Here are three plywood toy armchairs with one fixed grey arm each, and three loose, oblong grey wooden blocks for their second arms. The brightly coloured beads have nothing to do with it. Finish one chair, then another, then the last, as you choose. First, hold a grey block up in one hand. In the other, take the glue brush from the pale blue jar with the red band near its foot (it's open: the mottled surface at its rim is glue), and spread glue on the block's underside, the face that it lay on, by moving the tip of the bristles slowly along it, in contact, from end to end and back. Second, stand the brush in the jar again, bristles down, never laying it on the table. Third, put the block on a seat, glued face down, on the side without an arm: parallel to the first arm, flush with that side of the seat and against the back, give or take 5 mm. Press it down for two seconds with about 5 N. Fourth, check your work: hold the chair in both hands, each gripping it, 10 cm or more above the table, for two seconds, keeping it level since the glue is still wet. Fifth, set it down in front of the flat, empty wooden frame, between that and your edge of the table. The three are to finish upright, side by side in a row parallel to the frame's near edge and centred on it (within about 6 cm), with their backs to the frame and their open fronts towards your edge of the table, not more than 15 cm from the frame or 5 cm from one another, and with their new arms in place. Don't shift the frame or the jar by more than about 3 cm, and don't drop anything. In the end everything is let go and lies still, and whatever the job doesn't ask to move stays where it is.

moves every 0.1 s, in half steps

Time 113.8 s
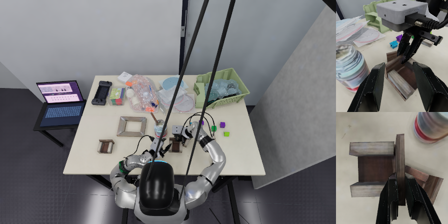C557 R513734360449586503509501600009e553690317 L500717349566530569573499431037e435723308

R512446525503544507500 L505504496
R511446527504544505500 L505500496
R502446528503544507500 L505500496
R498448528503544507500 L505500496
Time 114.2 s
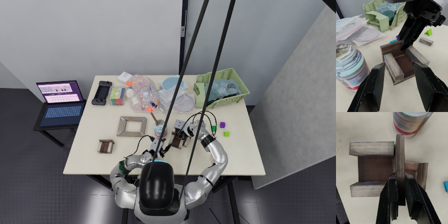C557 R516728364452586517536502593009e554686316 L500718349565531569573499431037e435723308

R488450528503544507500 L505500496
R480456525504540505500 L505500496
R479462520504530505500 L505498496
R483468518504524505500 L505498496
